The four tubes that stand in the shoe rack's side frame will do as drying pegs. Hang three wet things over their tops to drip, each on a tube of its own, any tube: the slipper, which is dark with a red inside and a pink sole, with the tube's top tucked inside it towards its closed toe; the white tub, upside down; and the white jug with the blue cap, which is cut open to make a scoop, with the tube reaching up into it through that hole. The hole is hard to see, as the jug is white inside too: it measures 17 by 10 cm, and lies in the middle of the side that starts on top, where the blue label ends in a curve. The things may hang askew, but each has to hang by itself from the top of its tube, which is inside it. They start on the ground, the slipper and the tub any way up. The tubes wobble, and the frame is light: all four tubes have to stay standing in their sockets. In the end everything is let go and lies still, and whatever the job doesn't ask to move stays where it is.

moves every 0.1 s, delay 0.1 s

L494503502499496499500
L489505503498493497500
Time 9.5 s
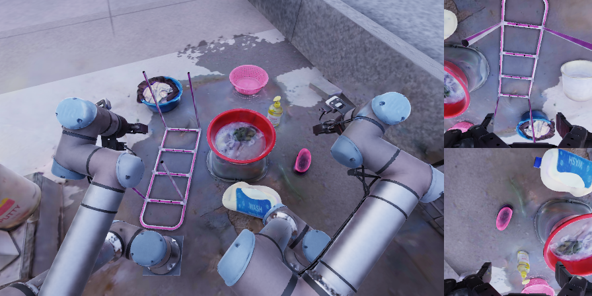C557 R594662373499589546400500497088 L409658372500587549400501498088

L475513507497484493500
L463518510495477490500
L448526513494468486500
L437532514493462483500
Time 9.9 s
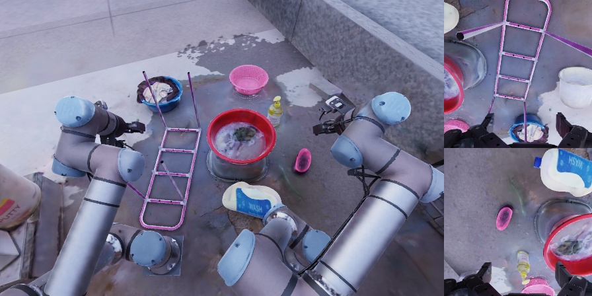C557 R594662373499589546400500497088 L404661373498588547401505487088

L430538514493457480500
L425542513494454479500
L424545512494453478500
L424548510495453477500
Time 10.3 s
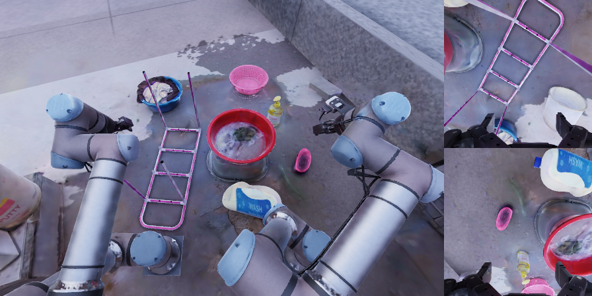C557 R594662373499589546400500497088 L389669377497592540413517454088

L425549509495453477500
L427551507495453477500
L429551506495452477493
L431552505495452477493
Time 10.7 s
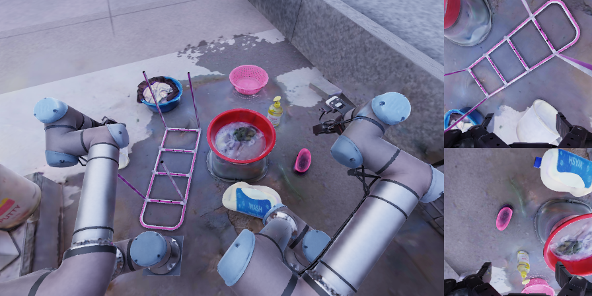C557 R594662373499589546400500497088 L373680380499594535438527427088

L432551504495452477488
L434551503495452477488
L435551502495453476488
L436550501495453476491
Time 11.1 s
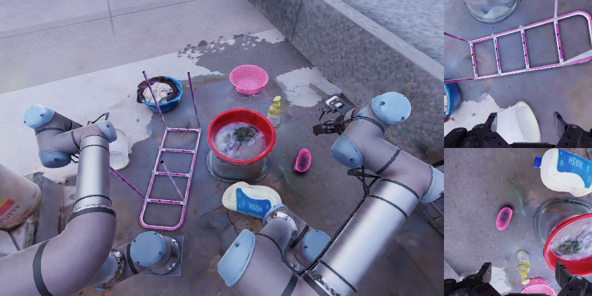C557 R594662373499589546400500497088 L357692381504595531477531408081

L437551500495453476489
L438551499496453476491
L439553498497453476489
L439555498498453475490
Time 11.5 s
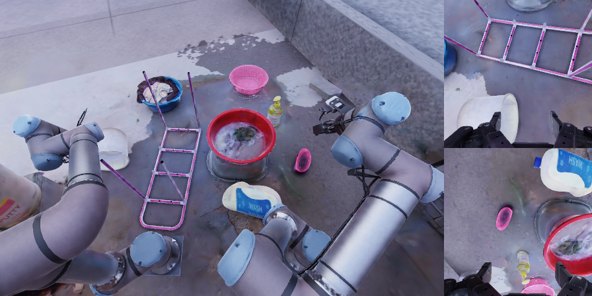C557 R594662373499589546400500497088 L340706382512595530526526407070

L440558497499453475488
L440560497500453474490
L441564498502454474488
L442567499504454474490
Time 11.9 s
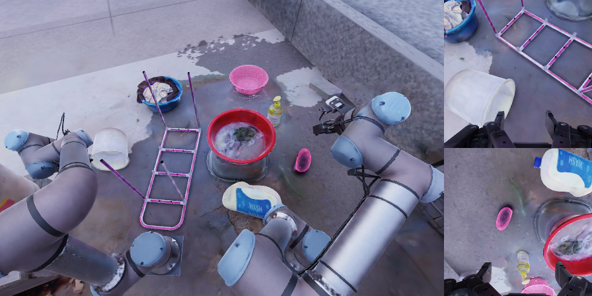C557 R594662373499589546400500497088 L325720381519592535564515425060

L444571502506454475490
L445574504508454476491
L447578507509453476495
L450581509510453477500
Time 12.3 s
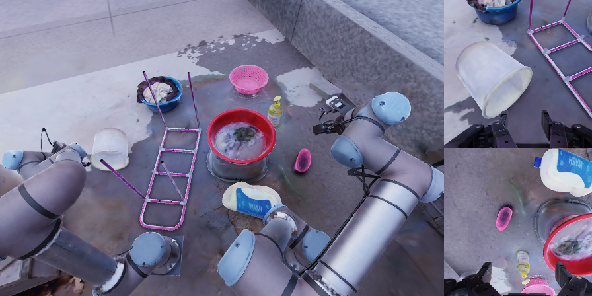C557 R594662373499589546400500497088 L312737382522586546589501455051

L454585511511453477500
L458586514511453477500
L464583515511456478500
L469578515511459479500
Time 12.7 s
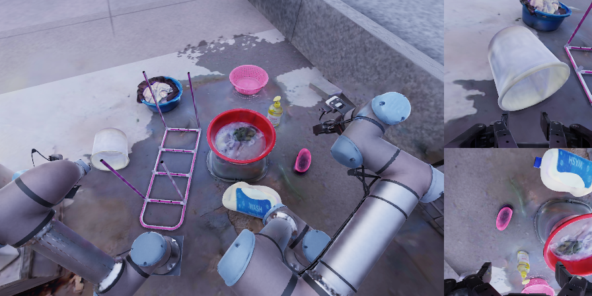C557 R594662373499589546400500497088 L300757386516578561599485493048

L477564512509467483500
L483550511508474487500
L489533507506483491500
L494520504504490495500
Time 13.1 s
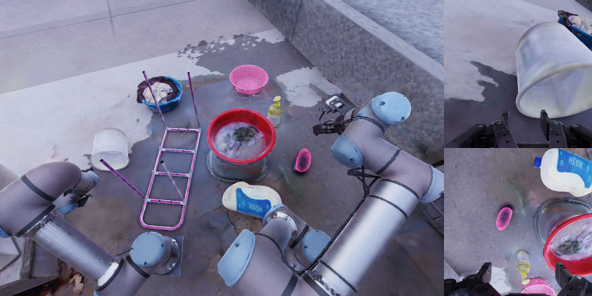C557 R594662373499589546400500497088 L294773389508571570593470520048

L496511502502494497500
L498505501501497499500
L499502500
L499501500
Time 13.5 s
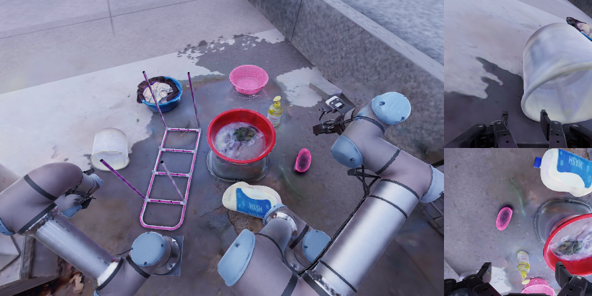C557 R594662373499589546400500497088 L293776390505569572591466525048

hold
hold
hold
L500505505
L501508510
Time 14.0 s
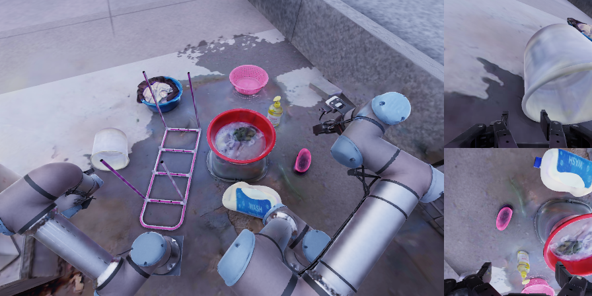C557 R594662373499589546400500497088 L292777390505569572591467526048

L501514519
L501519528500499500500
L501525534
L501530538
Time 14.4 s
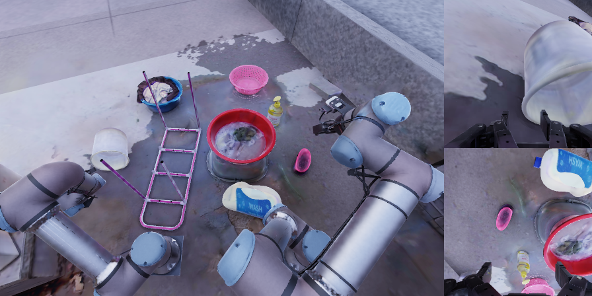C557 R594662373499589546400500497088 L293780394505569572591466526048

L501531537
L501530535
L501525529
L501520523
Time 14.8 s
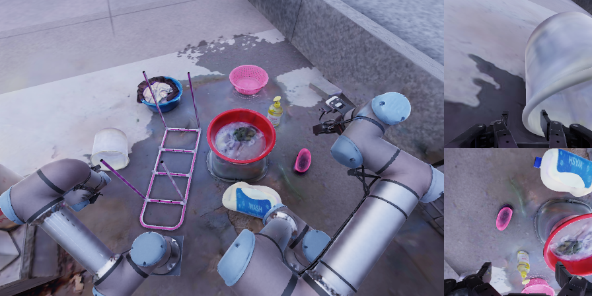C557 R594662373499589546400500497088 L293787402504569572590466527048

L500513516500500500460
L500508510500500500460
L499504506500500500460
L499502504
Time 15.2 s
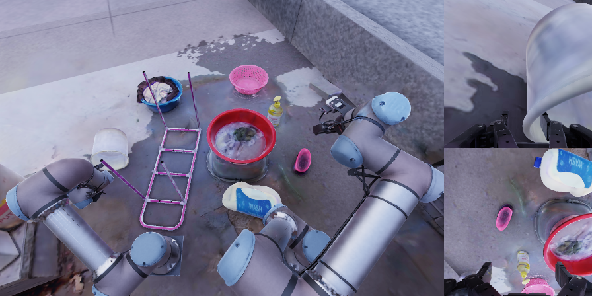C557 R594662373499589546400500497088 L294791406504569572590466527048

L499500502500500500462
L500500502500500500476
L500500501500500500490
L500500501500500500490
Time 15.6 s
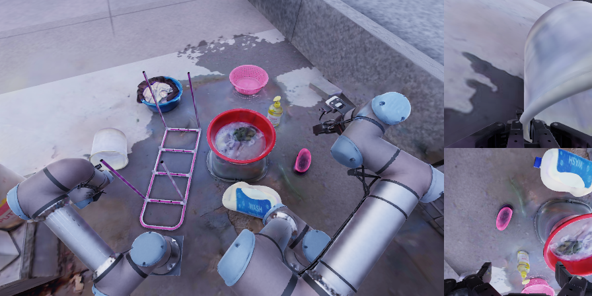C557 R594662373499589546400500497088 L294791407505569572590466527010

L499500501500500500490
L499493501
L499486501
L497467500499501500490
L495449499
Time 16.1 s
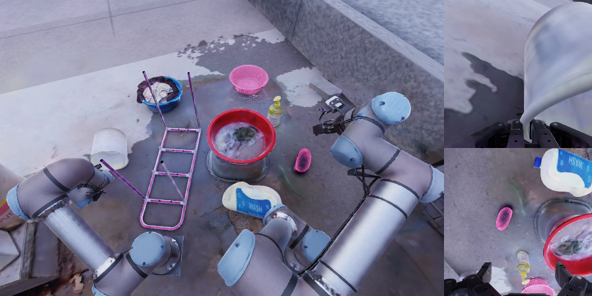C557 R594662373499589546400500497088 L294790407505569572590466527008

L491428498499503499494
L486410497499505498494
L484397498499506498494
L482387499499506498495
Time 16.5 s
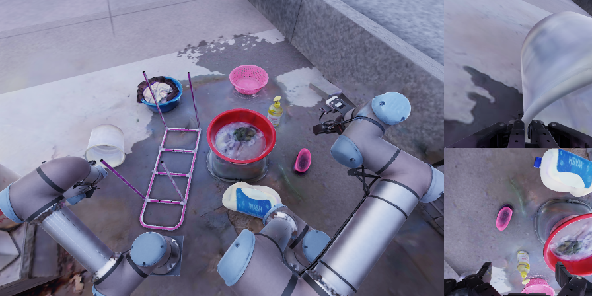C557 R594662373499589546400500497088 L292776407507570571590465525006

L486381505498505500495
L490378509498504502495
L499379519497502505495
L505381527497500508495
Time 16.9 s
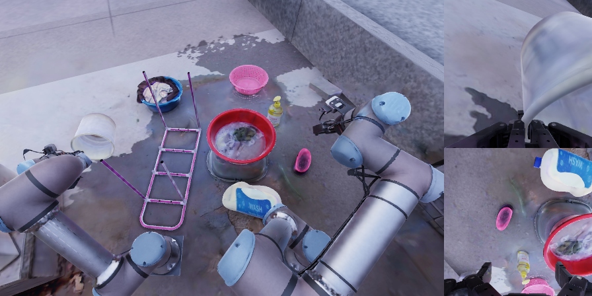C557 R594662373499589546400500497088 L289753407510571570591465522005

L516385539498498512495
L523390548500496515495
L531395556503494519495
L538400562506493522495
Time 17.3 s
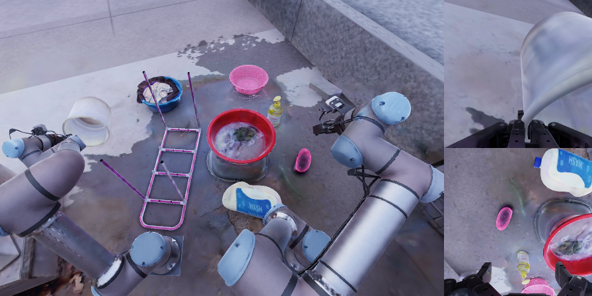C557 R594662373499589546400500497088 L291723416503573568594474524005

L544403566511492525495
L550408567514491527495
L554410568519491528495
L556410568522490529495
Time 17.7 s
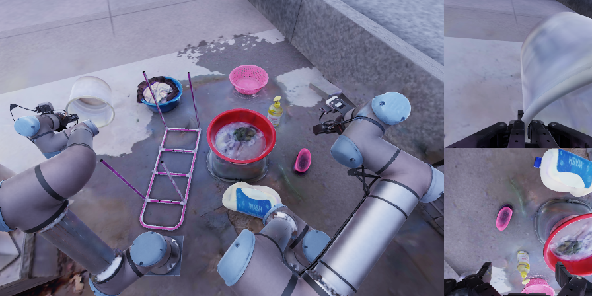C557 R594662373499589546400500497088 L299703430487569572595489528005

L557410567525489529495
L558409566528488528495
L559409564529488527495
L561410562530487525495
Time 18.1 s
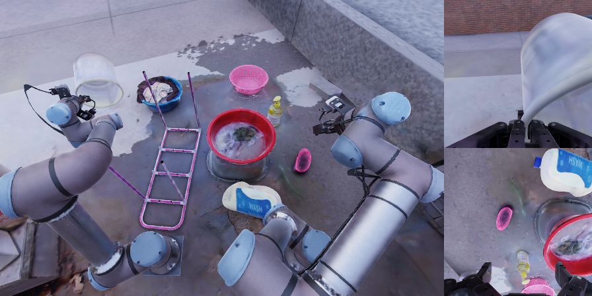C557 R594662373499589546400500497088 L314679449464545582593508537005

L567415559529487524495
L572418558528488524495
L581428552524489527495
L589437548520491530495
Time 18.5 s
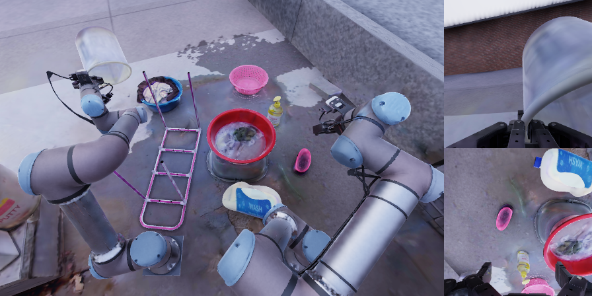C557 R594662373499589546400500497088 L330659463449515585586516549005

L592451539513492533495
L593463533508493536495
L579476523503494532495
L566485516500495527495
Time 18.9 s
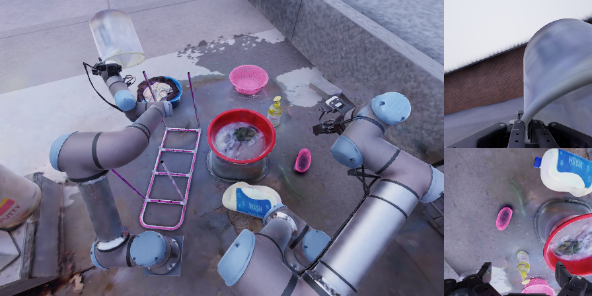C557 R594662373499589546400500497088 L352646474443489581576531557005

L544492509499497518495
L527495505499498511495
L515497503500499506495
L507497501500500503495
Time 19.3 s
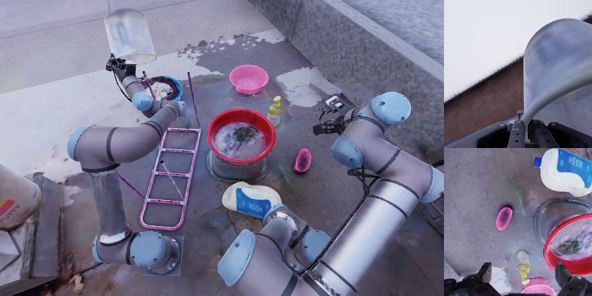C557 R594662373499589546400500497088 L364644476443479580567544559005

L503498501
L502498500
L501498500
L501498500
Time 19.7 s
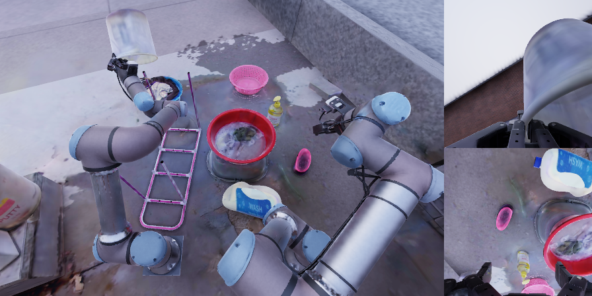C557 R594662373499589546400500497088 L365643477444478580566545559005

L501498500
L501498500
L501498500
hold
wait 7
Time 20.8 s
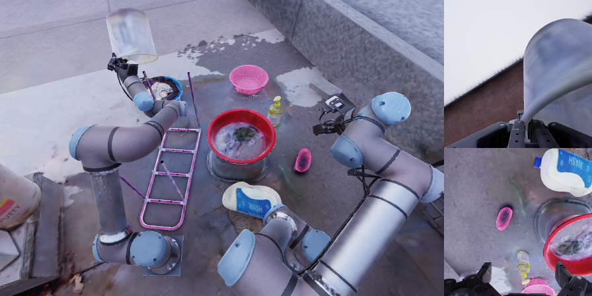C557 R594662373499589546400500497088 L366643477444478580566545559005

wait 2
L500509498
L501517497
L502537492502500500495
L504557489502501501495
L506578485503501501495
L507591482504502501495
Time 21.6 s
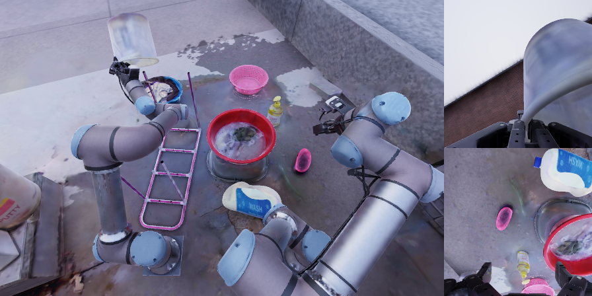C557 R594662373499589546400500497088 L366649475444477579567544560005

L508600480504502501495
L508606479504502501495
L508608479503502501495
L507609480503502501495
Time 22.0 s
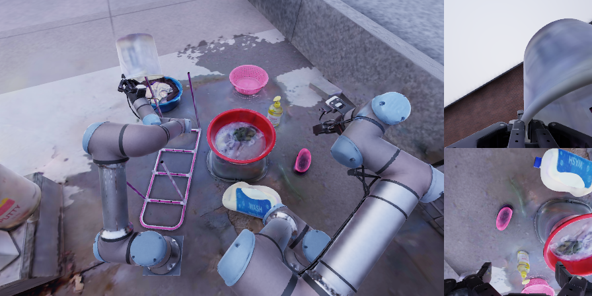C557 R594662373499589546400500497088 L367671471445473579567542561005

L506602483
L505595485
L504578489
L503564492
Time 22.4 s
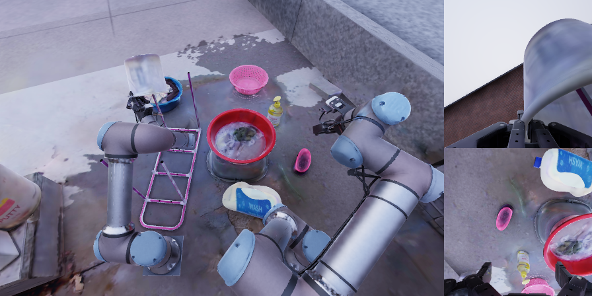C557 R594662373499589546400500497088 L369695467446471579568541561005

L502546494
L501532496
L500520498
L500512499
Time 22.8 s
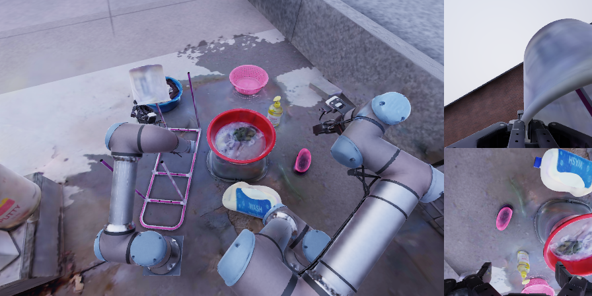C557 R594662373499589546400500497088 L369707465447471579568541561005

L500508500
L500505500
L500504500
L500503500
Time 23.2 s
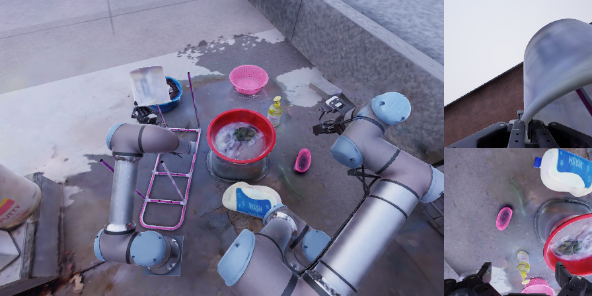C557 R594662373499589546400500497088 L369709465447471579568541561005

L500503500
L500503499
L500502499
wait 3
L500501500500500500540
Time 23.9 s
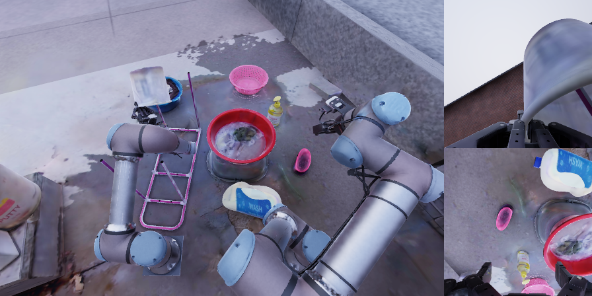C557 R594662373499589546400500497088 L369710465447471579568541561005

L500502500500500500540
L500502500500500500540
L500501500500500500540
L500501500500500500534
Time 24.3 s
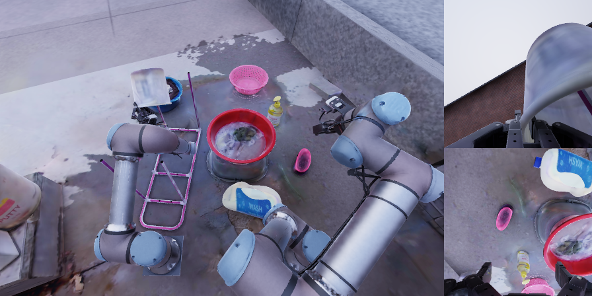C557 R594662373499589546400500497088 L369710465447471579568541561014

L500500500500500500520
L500500500500500500506
hold
hold
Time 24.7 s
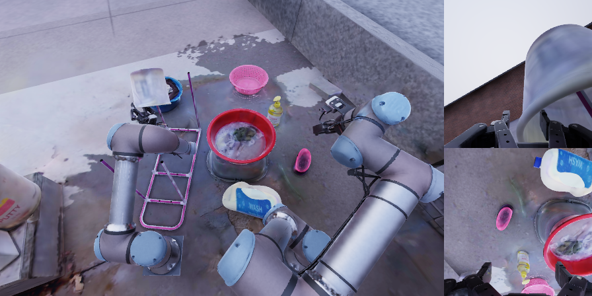C557 R594662373499589546400500497088 L369710465447471579568541561047

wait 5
L503503497
L506505493501501500500
L512510484501503501500
L517515476502504501500
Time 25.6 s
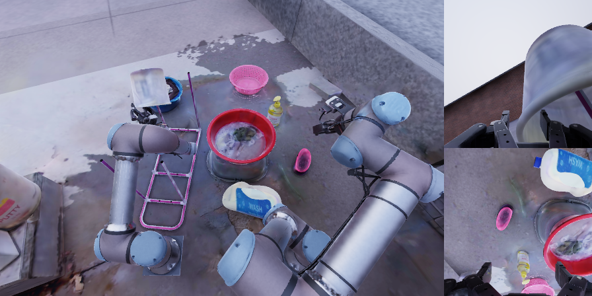C557 R594662373499589546400500497088 L370710464447471579568541561048

L517519469500503501500
L515522465499502501500
L500522467493494500500
L485521470488487499500
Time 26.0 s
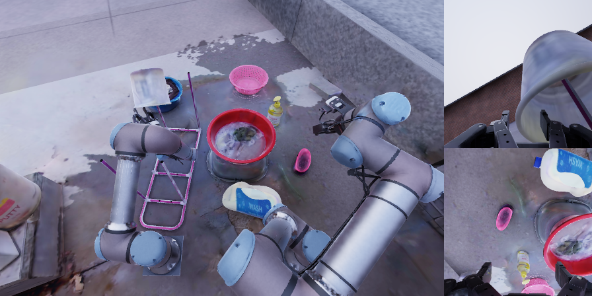C557 R594662373499589546400500497088 L373714457449470581569542559048

L464518476481477498500
L448513481476469497500
L437510484473465496500
L430507485471462495500
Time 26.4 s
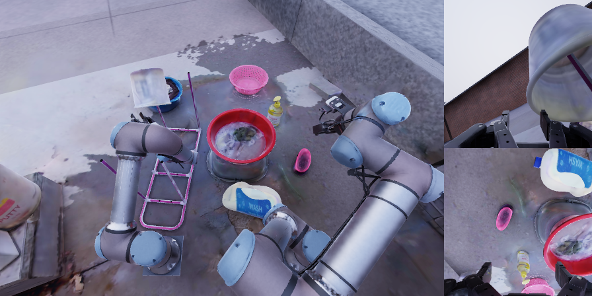C557 R594662373499589546400500497088 L368719452439479576562548562048

L426496484473467496500
L424484484476472496500
L423465482481483496500
L422450482486493496500
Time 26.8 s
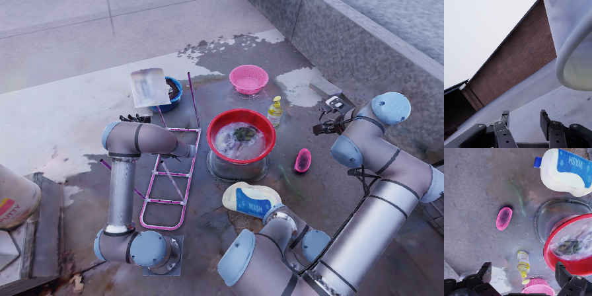C557 R594662373499589546400500497088 L351721449419498558545562565048

L421437480490502495500
L420429479492508495500
L421424477494511493500
L421421475494513492500
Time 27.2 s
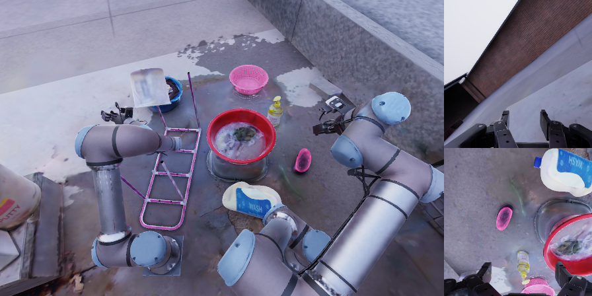C557 R594662373499589546400500497088 L333709446416507553543568559048

L424419471495514490500
L426419466494515488500
L430419459495515486500
L432420453495516485500
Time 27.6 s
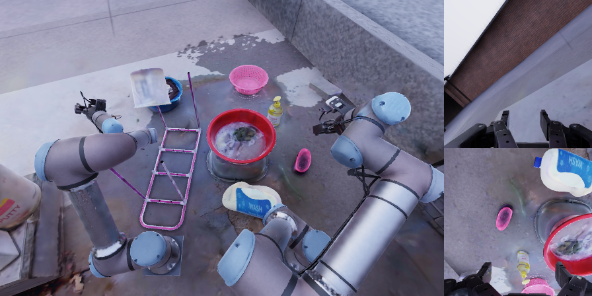C557 R594662373499589546400500497088 L311688440424517563556567549048

L433422447497518485500
L434424441499519485500
L438432440502520487500
L442438440504520488500
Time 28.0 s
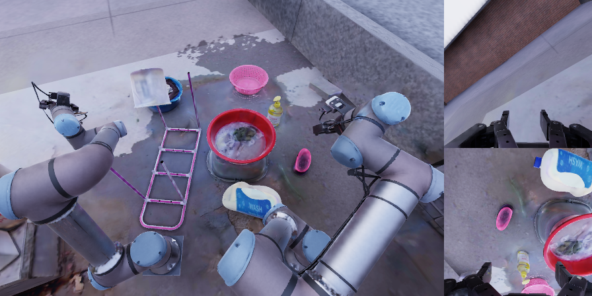C557 R594662373499589546400500497088 L296672430435528571568562538048

L453450449505517491500
L462459458505514493500
L475472471504510496500
L485481482503506498500
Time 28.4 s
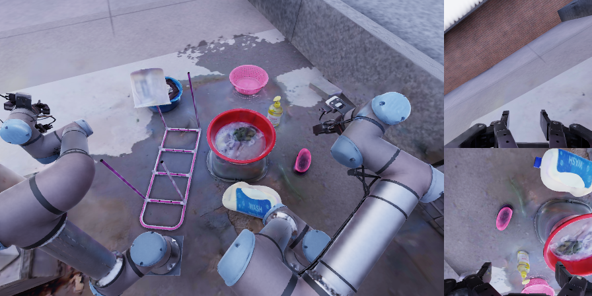C557 R594662373499589546400500497088 L282658417451532581580553528048

L492489490501503499500
L496495495
L498497497
L498497498
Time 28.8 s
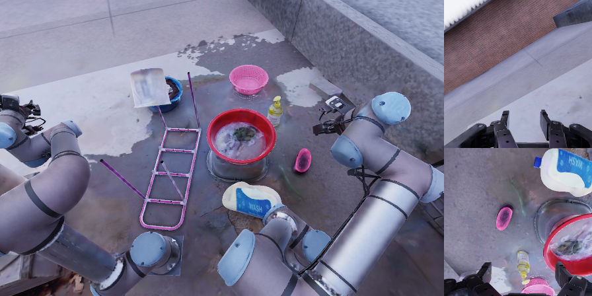C557 R594662373499589546400500497088 L279655413455531583582552525048

L499497499
L499497499
L499497499
L499497499
L499497499
L500497500
L500498500
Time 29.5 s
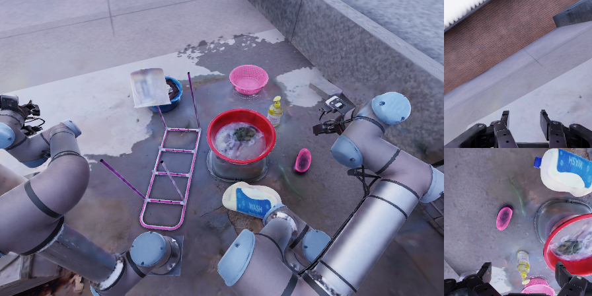C557 R594662373499589546400500497088 L279655413455531583582552525048

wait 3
R502507504499501500500
R504514508498501501500
R509532517495502501500
R513547525492503502500
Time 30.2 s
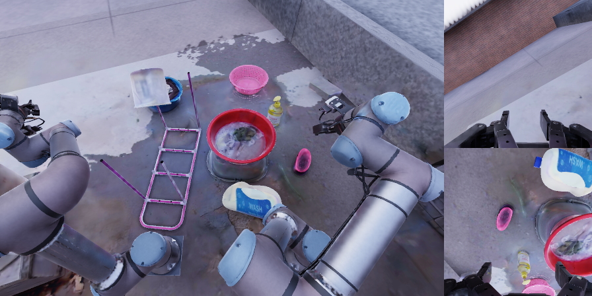C557 R595663374499589546400500498088 L279655413455531583582552525048

R518565535489505502500
R521578543487506503500
R523588548486508502500
R524594551485508502500
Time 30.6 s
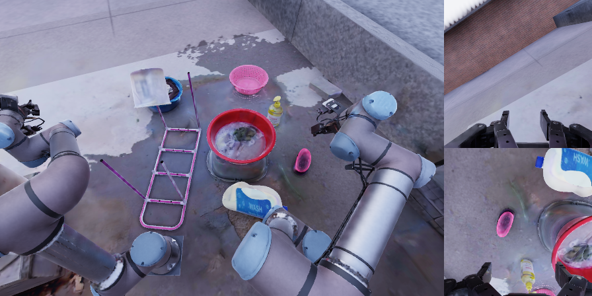C557 R599674380499592540400498501088 L279655413455531583582552525048

R524597552485509502500
R524598552485509501500
R524599552486510501500
R523600552486510500500
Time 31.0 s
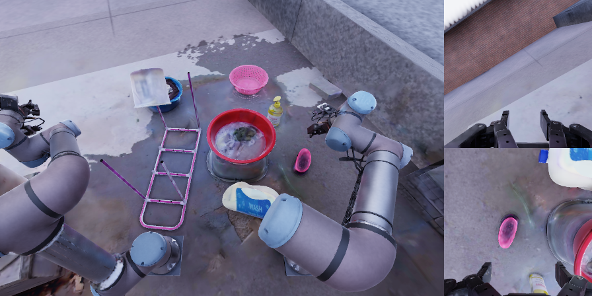C557 R606699394499596527400497509088 L279654413455531583582552525048

R523600552487510499500
R524599553488510499500
R524599552488510498500
R524599552489510498500
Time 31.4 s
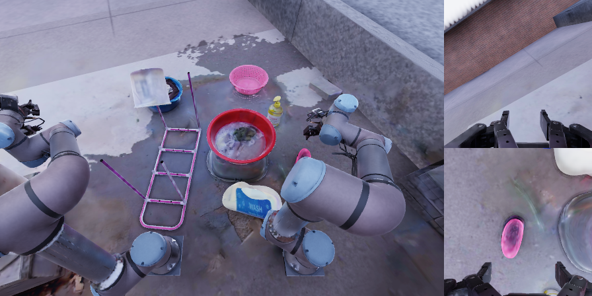C557 R612723406501599516402498518088 L279654413455531584582552525048

R523600551489510498500
R523601549490510497500
R521596544491510497500
R519591539491509497500
